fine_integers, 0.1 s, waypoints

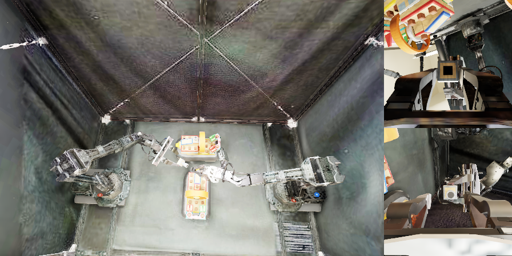R 42 16 255, 30 88 -36, -1 38 92, 52. L 91 91 234, -39 -85 -35, 83 -49 25, 31. Camera -219 19 1228, 44 2 -90, 3 -100 0
4219,1567,25479,2306,23829,15954,5247,9107,9083,23380,19150,8839,-11146,3069

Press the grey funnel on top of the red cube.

5072,1788,26456,2502,23361,15877,5300,9352,8981,23339,19088,8892,-11156,0
